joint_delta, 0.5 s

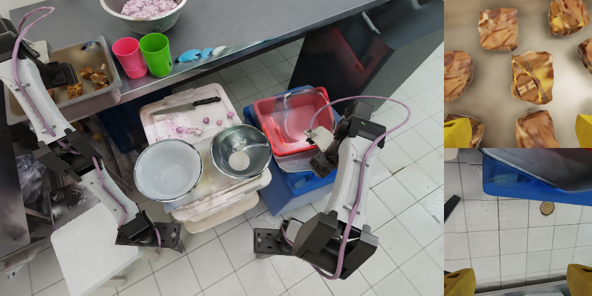R joints -22 73 71 -77 4 -58, 211 -330 182, 15 -13 -98, 56 -80 19, 60. L joints 38 121 148 -87 6 13, 379 499 302, 47 22 -86, 39 -92 -2, 70. Camera -100 -28 840, 46 3 -88, 6 -100 0

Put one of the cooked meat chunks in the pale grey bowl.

R500500500500500500499 L481568442569506517501
